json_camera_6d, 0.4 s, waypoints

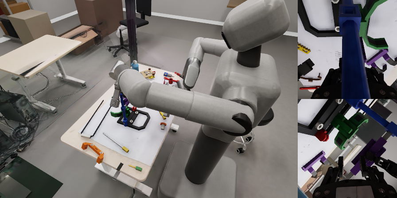R -25 18 994, -85 34 40, -47 -15 -87, 28. L -121 -3 988, 10 54 84, -92 -26 28, 24. Camera 844, 0 -72 -69
{"right": {"position": [-0.025, 0.018, 0.994], "rotation": [0.233, 0.929, -0.287, -0.469, -0.151, -0.870], "gripper": 0.028}, "left": {"position": [-0.121, -0.003, 0.988], "rotation": [-0.370, 0.800, -0.473, -0.924, -0.264, 0.278], "gripper": 0.024}}

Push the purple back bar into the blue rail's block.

{"right": {"position": [-0.025, 0.018, 0.995], "rotation": [0.234, 0.929, -0.287, -0.468, -0.151, -0.871], "gripper": 0.029}, "left": {"position": [-0.122, 0.001, 0.986], "rotation": [-0.372, 0.798, -0.474, -0.923, -0.266, 0.277], "gripper": 0.019}}
